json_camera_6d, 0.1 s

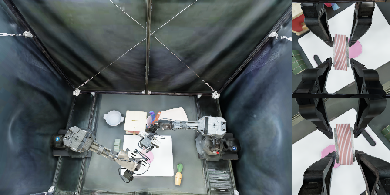R -11 342 1048, -40 84 36, -84 -49 23, 36. L -34 378 1031, 11 15 98, 85 50 -18, 42. Camera 1221, 1 -45 -89
{"right": {"position": [-0.011, 0.342, 1.048], "rotation": [-0.368, 0.210, -0.906, -0.840, -0.494, 0.227], "gripper": 0.036}, "left": {"position": [-0.034, 0.378, 1.031], "rotation": [0.522, -0.850, 0.073, 0.845, 0.504, -0.178], "gripper": 0.042}}

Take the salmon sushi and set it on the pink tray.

{"right": {"position": [-0.008, 0.345, 1.049], "rotation": [-0.370, 0.212, -0.904, -0.841, -0.490, 0.230], "gripper": 0.028}, "left": {"position": [-0.030, 0.369, 1.017], "rotation": [0.498, -0.864, 0.075, 0.855, 0.475, -0.206], "gripper": 0.056}}
